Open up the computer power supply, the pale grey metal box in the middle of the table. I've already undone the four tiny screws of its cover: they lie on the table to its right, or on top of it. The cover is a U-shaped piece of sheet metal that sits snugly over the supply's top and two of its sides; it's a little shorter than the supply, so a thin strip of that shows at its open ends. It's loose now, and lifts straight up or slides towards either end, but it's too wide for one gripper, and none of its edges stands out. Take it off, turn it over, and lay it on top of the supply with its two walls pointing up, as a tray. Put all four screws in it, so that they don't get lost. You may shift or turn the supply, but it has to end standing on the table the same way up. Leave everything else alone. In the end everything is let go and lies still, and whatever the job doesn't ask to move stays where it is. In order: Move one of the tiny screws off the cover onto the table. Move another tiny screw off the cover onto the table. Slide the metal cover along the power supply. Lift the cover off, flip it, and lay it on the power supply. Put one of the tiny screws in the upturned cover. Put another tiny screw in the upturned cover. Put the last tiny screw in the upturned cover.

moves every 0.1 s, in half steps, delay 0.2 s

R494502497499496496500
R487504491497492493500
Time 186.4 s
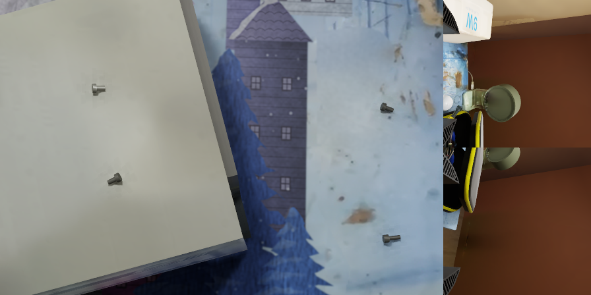C579 R546660339474526593596501527094e575654199 L437663330508528596600500491095e434655187

R473506482494484487494e562486514
R460510476492478480494e579482524
R454510473490474476490
R448508472490472476493
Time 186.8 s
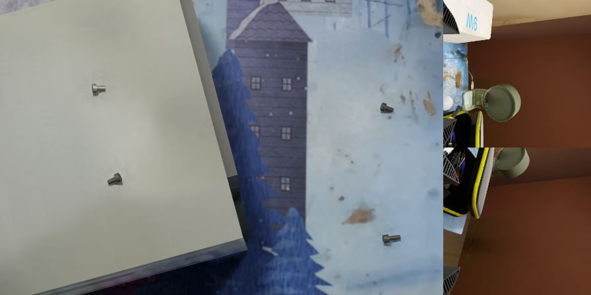C579 R542662336468533589593493536091e583652202 L437663330508528596600500491095e434655187

R450508472490472476491
R450508472490472476493
R452508472490472476491
R452508472490472476493
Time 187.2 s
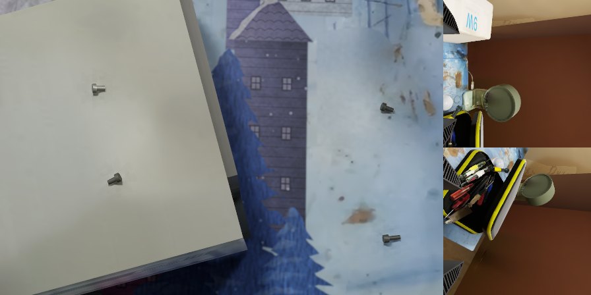C579 R532666330459547578582481555081e594649210 L437663330508528596600500491095e434655187

R452508472490472476491
R450508472490472476494
R450508472492472476491
R450506472492472476493
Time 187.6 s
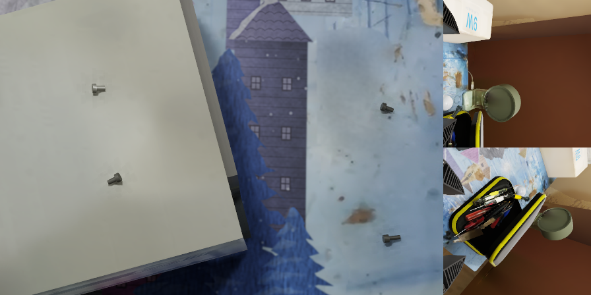C579 R523669323454562564565474571072e600645225 L437663330508528596600500491095e434655187

R453508470490472476491
R452508472490472476493
R452510472490472476491
R454512473490472476494
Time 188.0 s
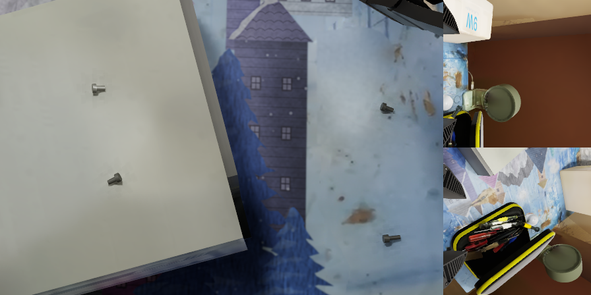C579 R513671317455574550544470585062e600640244 L437663330508528596600500491095e434655187

R454512473490472476491
R456512473490472476493
R464508485491476472491e463392629
R459508482490472469493e442396621
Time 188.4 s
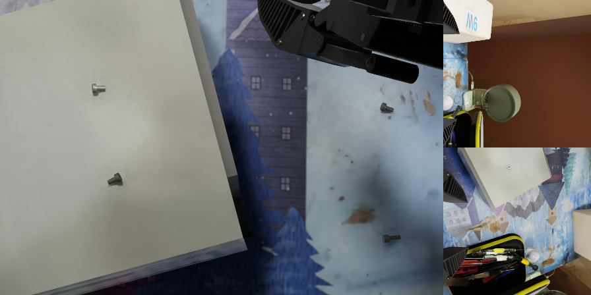C579 R503675309458584534521472594053e595630265 L437663330508528596600500491095e434655187

R457508481492470470491e425404604
R460510484493472472493
R461516478491474474491
R459514478491474474494
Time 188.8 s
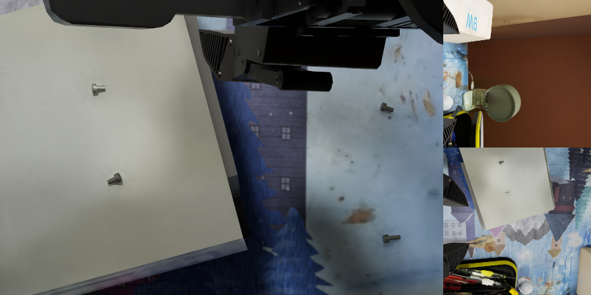C579 R494677304470594519497479598044e583612284 L437663330508528596600500491095e434655187

R461514478491474474491e410416546
R465512483494476476493e414412534
R484508497499486484500
R487508493496488487494
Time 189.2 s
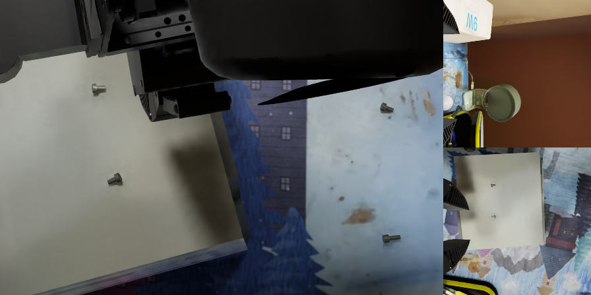C579 R485680298484598508475488596035e566600292 L437663330508528596600500491095e434655187

R484508489494486487495
R481506492498488489500e448450504
R487506495498492491500e457456502
R491502502500492492500
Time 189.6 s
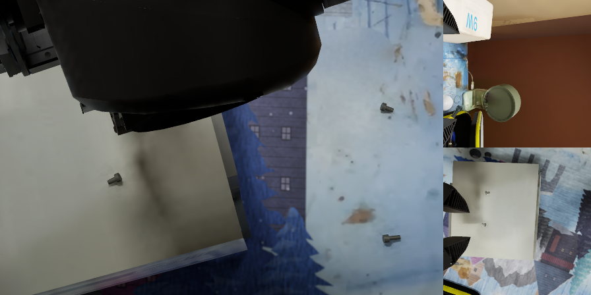C579 R482682295491600503466494594030e556592294 L437663330508528596600500491095e434655187

R492504498500492492500
R491504496498494491500
R491504496497494493500
R490504498499494496500
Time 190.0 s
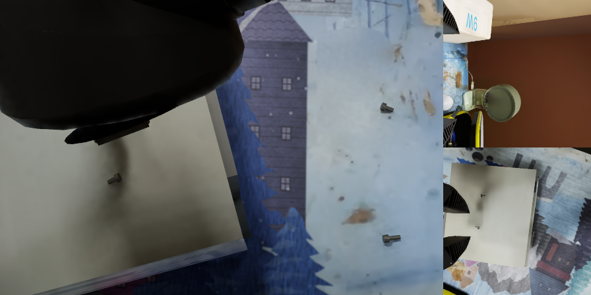C579 R480682293497600501461498592029e549586294 L437663330508528596600500491095e434655187

R496502501
hold
R501500504
hold
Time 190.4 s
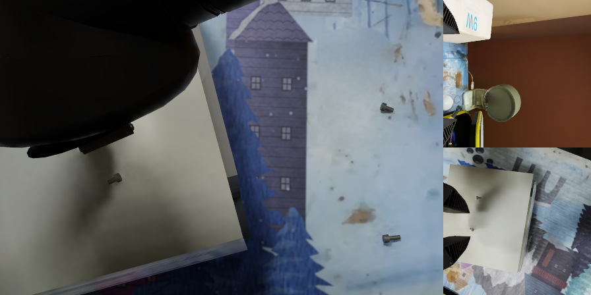C579 R478683293500600500458500591029e545584294 L437663330508528596600500491095e434655187

hold
R502506502
R501512504
R502512502
R502512500
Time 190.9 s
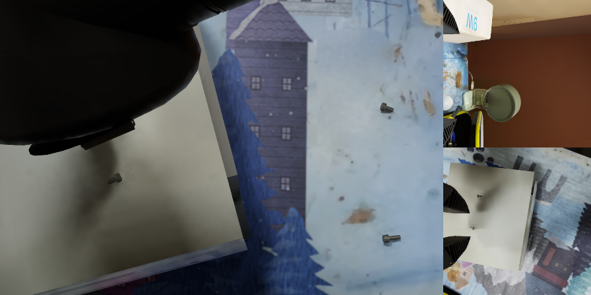C579 R478683293500600500458500591029e545584294 L437663330508528596600500491095e434655187

R500514502
R500512500
R502512500
R500514502
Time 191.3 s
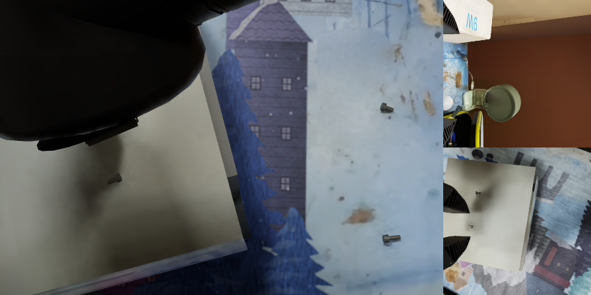C579 R479686294500600500458500591029e545585294 L437663330508528596600500491095e434655187

R502512500
R500512500
R500514502
R502510500
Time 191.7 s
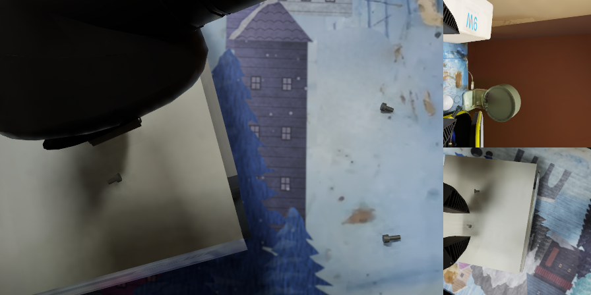C579 R479688295500600500458500591029e545587294 L437663330508528596600500491095e434655187

R502512498
R500514500e502522498
R500512500e502522498
R499510496
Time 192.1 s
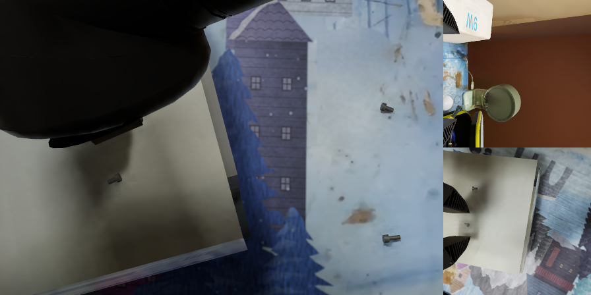C579 R479691295500600501458499591029e545588294 L437663330508528596600500491095e434655187

R500512500
R500510500
R500510498
R500508500
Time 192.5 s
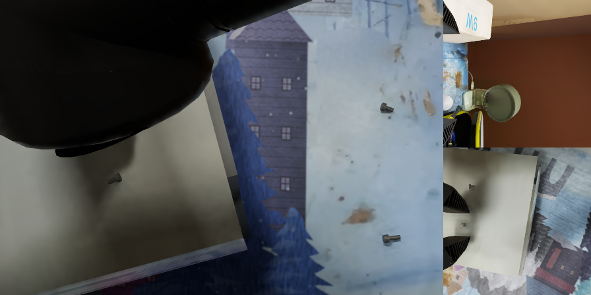C579 R479693295500600500458500591029e545591293 L437663330508528596600500491095e434655187

R500508498
R500506498
R498506498e502518498
R500500500
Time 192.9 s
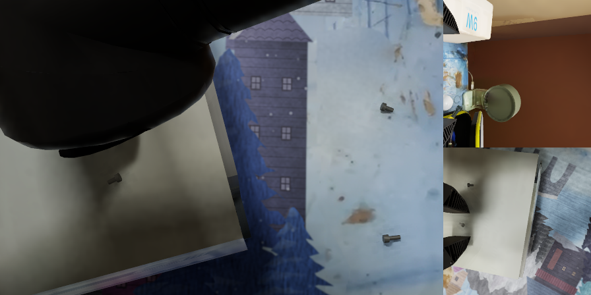C579 R479694295500600500458500591029e545592293 L437663330508528596600500491095e434655187

R500500500
hold
hold
R500498500
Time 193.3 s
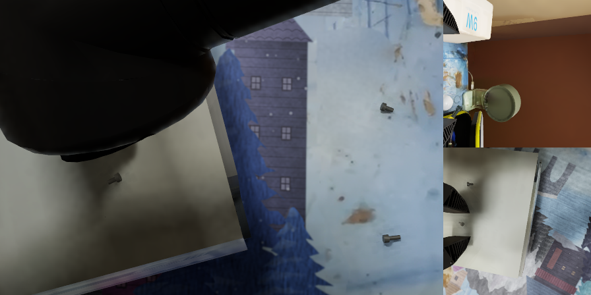C579 R479694296500600500458500591029e546593293 L437663330508528596600500491095e434655187

R500496500
R500498500502500500471
R500498498500500500471
R499498496498500500480
hold
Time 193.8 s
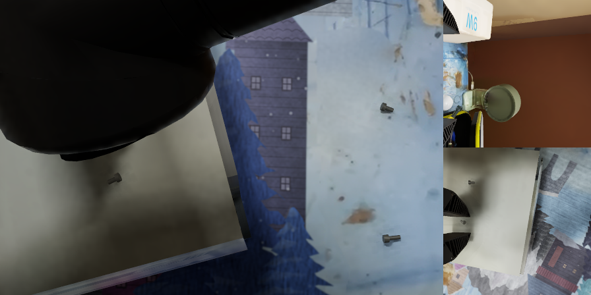C579 R479693296500600501458499591012e546593293 L437663330508528596600500491095e434655187

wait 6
R500496500
R500494500
R502486500
R504480499500498500497
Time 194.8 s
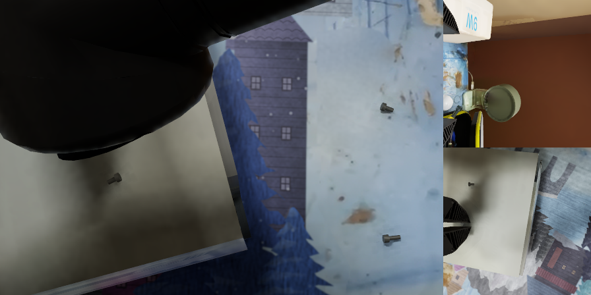C579 R479693296500600500458500591004e546592293 L437663330508528596600500491095e434655187

R525480507502492500497
R548486514502486500497
R568494519500482500497
R572498518500480500497
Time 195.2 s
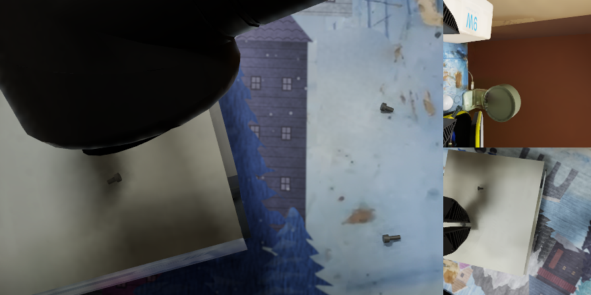C579 R483689297500600500453499588004e551588294 L437663330508528596600500491095e434655187

R557500513500486498497e557490501
R555500511500486498497e557494499
R562502508500482502497
R547502509500490500497
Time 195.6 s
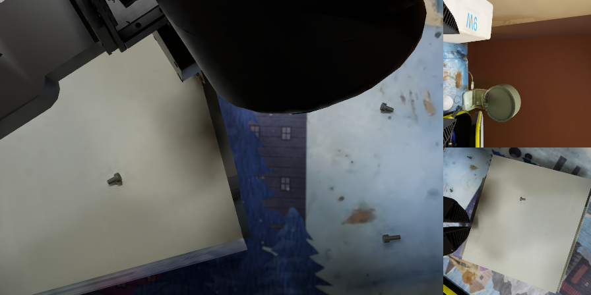C579 R495689300500600500443500582004e562583295 L437663330508528596600500491095e434655187

R541508508500490498497
R545516509500482500497
R555540511500480498497
R545556509500478498497
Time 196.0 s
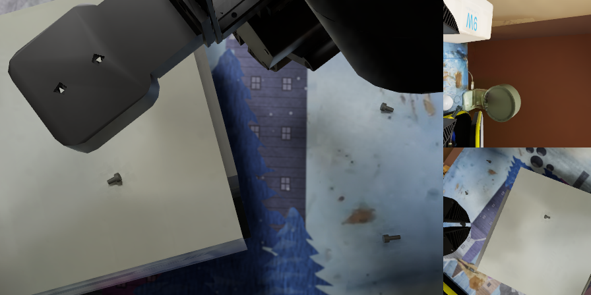C579 R503690302499600501435499576004e570580294 L437663330508528596600500491095e434655187

R530542504498486498497
R522544504498490498497e511528498
R513552505500486500497e506536499
R519556498498488500497
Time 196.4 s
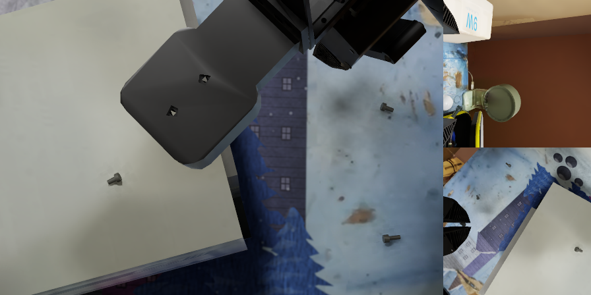C579 R510699305500600501425499566004e574582294 L437663330508528596600500491095e434655187

R514542501500490500497
R508524500500494500497
R506522499500496500497
R504522501
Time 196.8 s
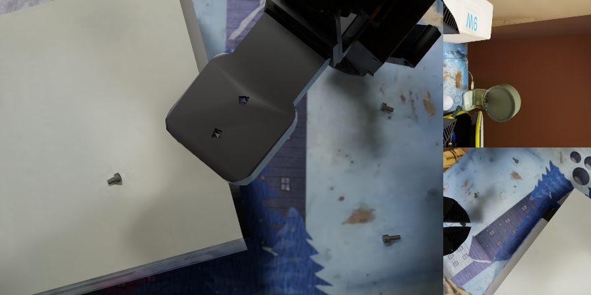C579 R513708304500600500420500561004e574587293 L437663330508528596600500491095e434655187

R504522499500496500497
R502518500
R502516500500496500497
R502516498
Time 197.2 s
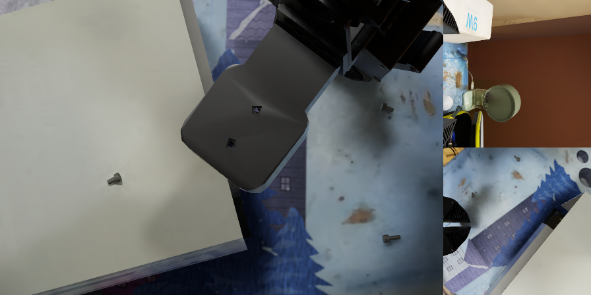C579 R514711305499600501419499559004e573589293 L437663330508528596600500491095e434655187

R502514498
R502514498
R500510500e507516497
R500504498e507512497
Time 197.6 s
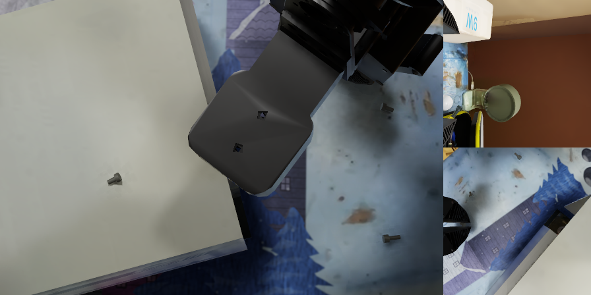C579 R514714305499600501418499558004e573591293 L437663330508528596600500491095e434655187

hold
hold
hold
R498500500500500500515
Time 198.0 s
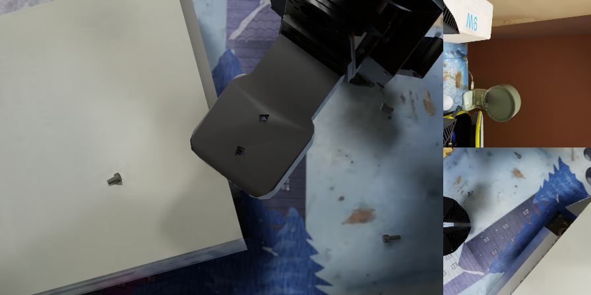C579 R514715304500600501418499558004e573592293 L437663330508528596600500491095e434655187

R500500500500500500515
R500500500500500500512
R500500500500500500505
hold
hold
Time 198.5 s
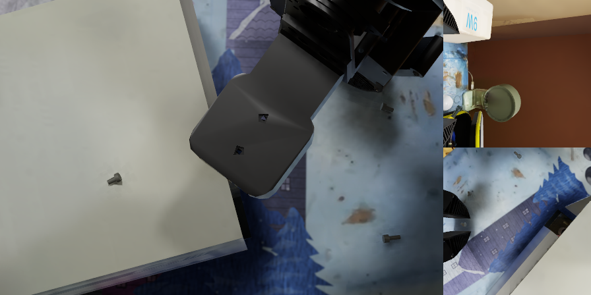C579 R514715304500600501418499558017e574592293 L437663330508528596600500491095e434655187

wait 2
R500498500
R500496500
R500488500
R500480502
R494462499
R491448494
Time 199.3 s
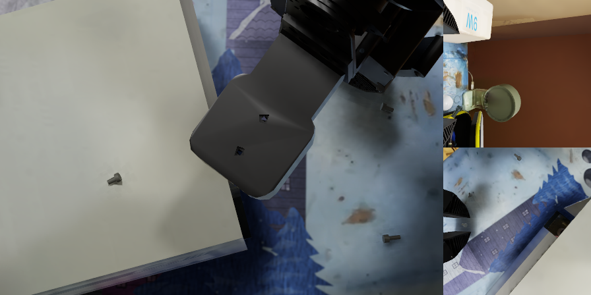C579 R514713304500600501418499557017e574591293 L437663330508528596600500491095e434655187

R482426490500502500500
R478414488500504500500
R467418483500504502505e508468500
R463430479500504502505e500480500
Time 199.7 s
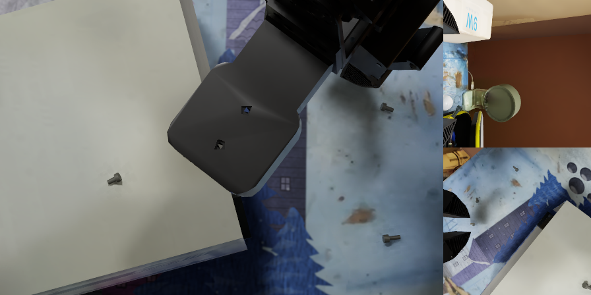C579 R512701302501600500419500559017e575585293 L437663330508528596600500491095e434655187

R451456468500502502505
R444476465500502500500
R439488456
R439490456500502500500
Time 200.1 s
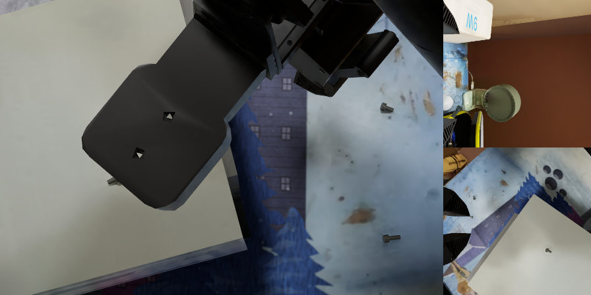C579 R504690298500600500421500562022e573581294 L437663330508528596600500491095e434655187

R454494466
R457492469e471526502
R459490470498502500500e471528501
R457490467
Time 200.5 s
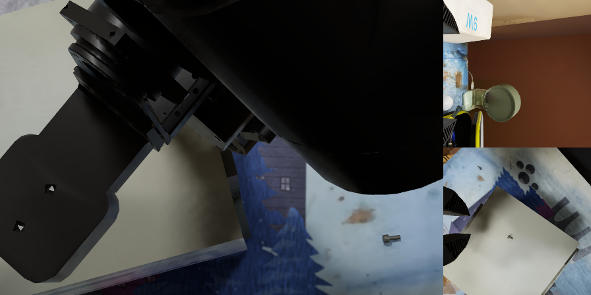C579 R493687291501600501422500563023e563584295 L437663330508528596600500491095e434655187

R466490475
R474492485500502500500
R480494486
R484496489e490518498
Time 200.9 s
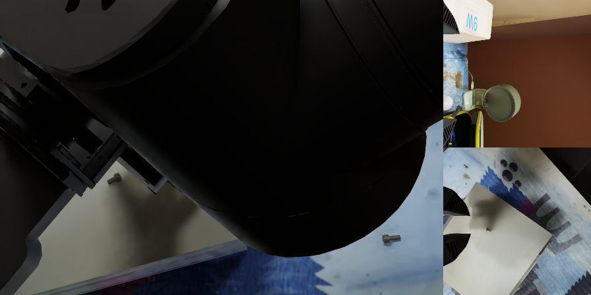C579 R486685285500600500423500563023e558588295 L437663330508528596600500491095e434655187

R485496491e494520499
R486498489
R486496489
R487496491500502502500
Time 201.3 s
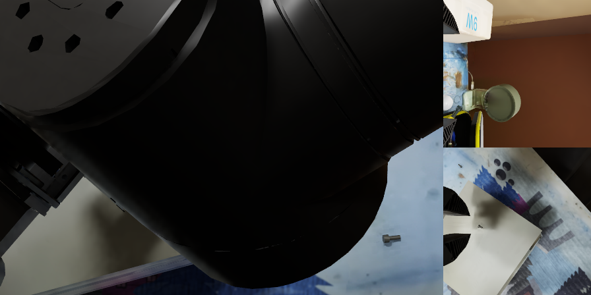C579 R483685283501600500423501564023e555590295 L437663330508528596600500491095e434655187

R489498492
R495500495
R498500498
hold
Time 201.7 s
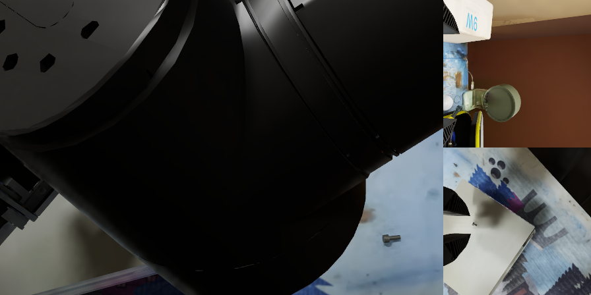C579 R481684282500600500423500564023e554591294 L437663330508528596600500491095e434655187

hold
R498506498
R498514500
R500524498
R502528500
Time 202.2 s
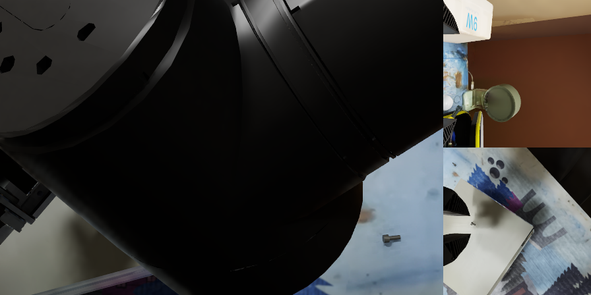C579 R481685282499600499423500564023e554592294 L437663330508528596600500491095e434655187

R502526498
R502520500
R502512500e503522496
R500510500e503526496
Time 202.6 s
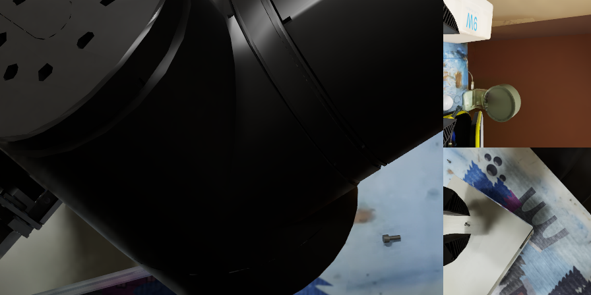C579 R481689282499600499424500564023e553595294 L437663330508528596600500491095e434655187

R500514498
R500516500
R502514502
R502510500
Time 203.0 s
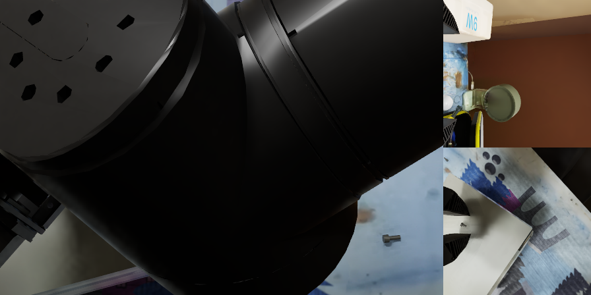C579 R481692282499600500424500564023e554598293 L437663330508528596600500491095e434655187

R500506500
R500506500500500498477e501514496
R500504500500500498477e503514496
R500502498500500500485
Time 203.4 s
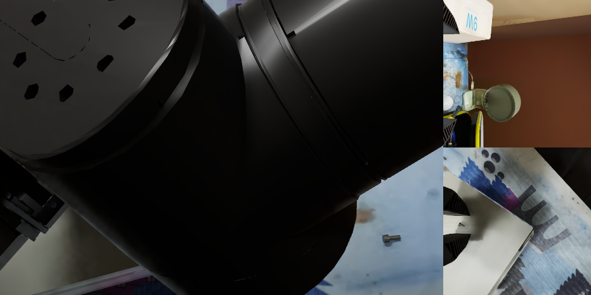C579 R481693282500600500423500564019e554599293 L437663330508528596600500491095e434655187

hold
hold
hold
hold
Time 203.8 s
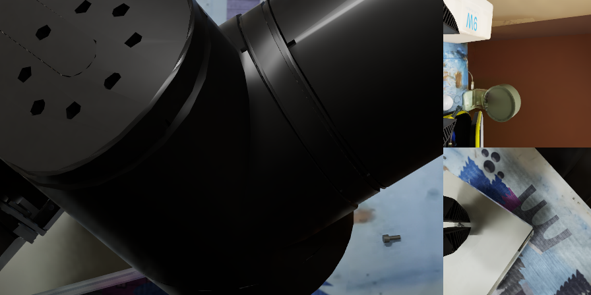C579 R481693282500600500423500564005e554600293 L437663330508528596600500491095e434655187

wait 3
R500496500
R500492500
R504484501
R506476501500498500496
R528482503500486500496
R547488507500474502496e562474504
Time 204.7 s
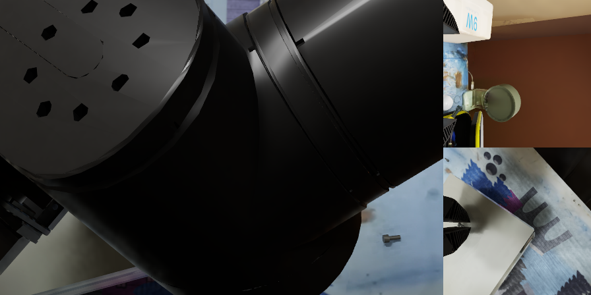C579 R482691282501600500423501564005e557598293 L437663330508528596600500491095e434655187

R569496511500470500496e577472501
R574500506500470500496
R550500506500480498496
R550500506500480498496
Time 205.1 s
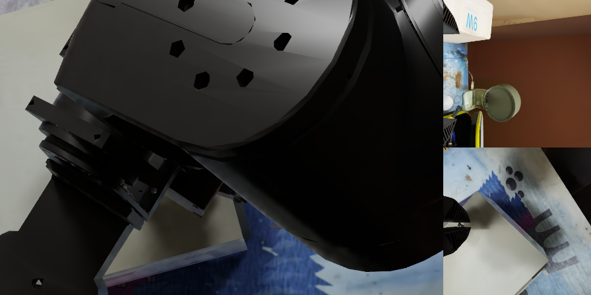C579 R494689283499600500411500546005e568593294 L437663330508528596600500491095e434655187

R560500508500472500496
R553502508500480500496
R547514507502476500496
R556528507500466500496
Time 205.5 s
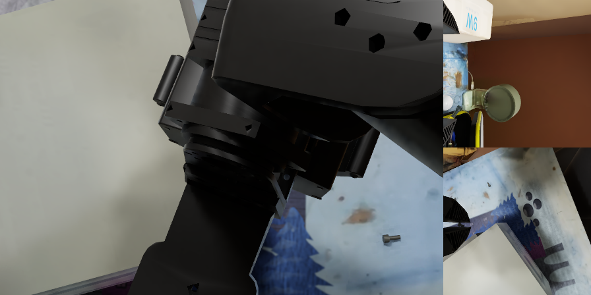C579 R504689285500600500405500532005e578586292 L437663330508528596600500491095e434655187

R544522506498480498496
R533532510500484498496
R533550507502472500496
R536546505500478498496
